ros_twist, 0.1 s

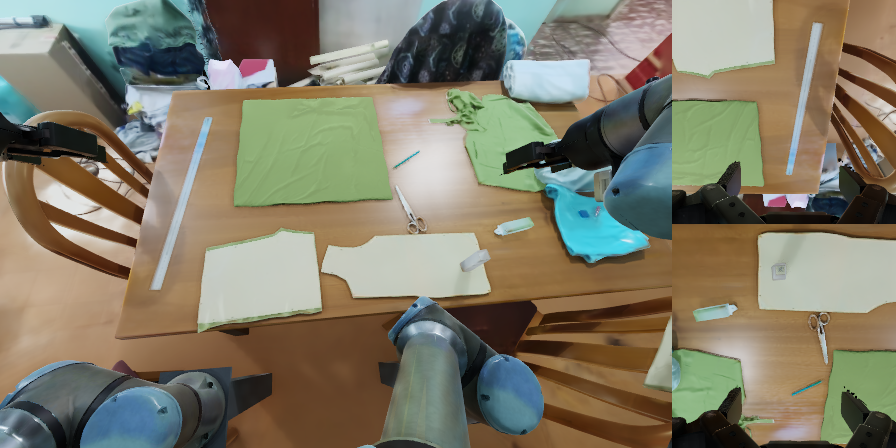R 364 -394 355, 37 -2 -93, 1 100 -2, 87. L 374 357 421, 46 -2 -89, 1 100 -2, 88. Camera 73 0 757, 44 -7 -90, -8 -100 3

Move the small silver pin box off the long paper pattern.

right_twist: {linear: {x: -0.120, y: -0.016, z: -0.289}, angular: {x: 0.01, y: 0.49, z: 0.13}}
right_gripper: {position: 0.087}
left_twist: {linear: {x: 0.000, y: 0.000, z: 0.000}, angular: {x: 0.00, y: 0.00, z: 0.00}}
left_gripper: {position: 0.088}
